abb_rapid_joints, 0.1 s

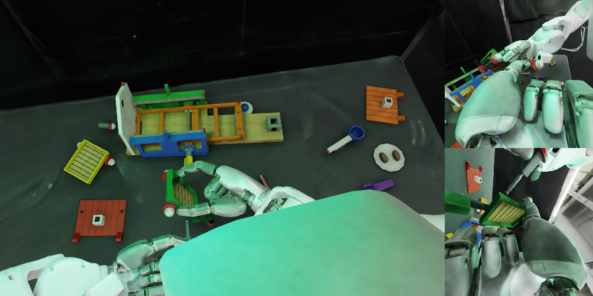R joints 47 -40 7 109 -56 -30 -9, 353 102 168, -6 98 -19, -91 2 41, 69, tips -55 -57 201, -57 -145 201, -25 -78 97, -5 -81 92, 14 -86 82. L joints 102 -67 -61 116 53 19 -22, 263 105 171, 26 -91 31, -47 -40 -79, 10, tips -42 84 192, -43 103 192, -27 76 99, -5 78 94, 13 84 84. Camera 159 60 799, 41 -7 -91, -17 -98 0
T_ROB_R: MoveAbsJ [47.0,-40.0,6.5,108.8,-55.7,-30.3,-9.5], vmax, fine, tool0;
T_ROB_R: g_MoveTo 68.8;
T_ROB_R: Set_thumb [-55.4,-57.3,200.9];
T_ROB_R: Set_index [-57.2,-145.0,200.8];
T_ROB_R: Set_middle [-25.2,-78.0,96.9];
T_ROB_R: Set_ring [-4.7,-80.9,91.5];
T_ROB_R: Set_little [13.6,-86.3,81.7];
T_ROB_L: MoveAbsJ [102.2,-67.1,-61.4,116.3,53.2,19.3,-22.1], vmax, fine, tool0;
T_ROB_L: g_MoveTo 10.1;
T_ROB_L: Set_thumb [-42.2,84.5,191.5];
T_ROB_L: Set_index [-42.7,103.0,191.9];
T_ROB_L: Set_middle [-26.5,76.1,98.6];
T_ROB_L: Set_ring [-5.5,78.4,94.0];
T_ROB_L: Set_little [12.8,84.3,83.9];

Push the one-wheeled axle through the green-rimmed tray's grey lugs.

T_ROB_R: g_MoveTo 54.8;
T_ROB_R: Set_thumb [-55.7,-56.6,200.9];
T_ROB_L: MoveAbsJ [101.8,-66.3,-60.9,115.6,53.8,19.7,-22.0], vmax, fine, tool0;
T_ROB_L: g_MoveTo 0.0;
T_ROB_L: Set_thumb [-42.2,84.4,191.6];
T_ROB_L: Set_little [12.8,84.3,83.8];
